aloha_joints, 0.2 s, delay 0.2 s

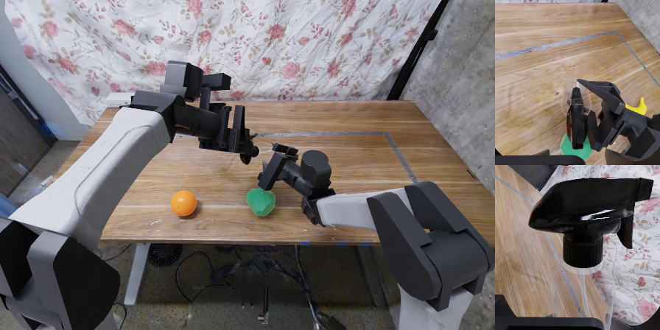R joints 18 117 62 52 -23 -53, 533 -41 132, 76 65 -5, 43 -44 79, 56. L joints -14 108 109 -45 26 -3, 443 57 234, 52 -58 -62, -50 -80 33, 66. Camera 19 23 632, 68 1 -73, 0 -100 -1
[-0.253, 1.883, 1.909, -0.789, 0.448, -0.047, 0.89, 0.315, 2.042, 1.080, 0.908, -0.393, -0.929, 0.76]

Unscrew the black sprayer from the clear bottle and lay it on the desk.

[-0.299, 2.004, 1.908, -0.619, 0.437, -0.113, 0.88, 0.315, 2.042, 1.080, 0.908, -0.393, -0.929, 0.47]
